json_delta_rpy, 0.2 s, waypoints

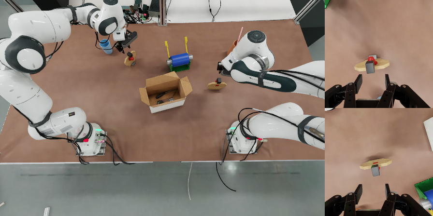R 346 -383 213, 11 -3 -99, 20 98 -1, 55. L 562 272 184, 0 4 -100, -76 65 2, 56. Camera -151 9 1051, 30 1 -95, -1 -100 -1

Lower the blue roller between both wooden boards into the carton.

{"right": {"position": {"x": -15.6, "y": -1.5, "z": -11.6}, "rotation": {"roll": 0.0, "pitch": -3.2, "yaw": 6.5}}, "left": {"position": {"x": 7.6, "y": -5.8, "z": 5.8}, "rotation": {"roll": -2.1, "pitch": 0.1, "yaw": -0.4}, "grip": 0.63}}
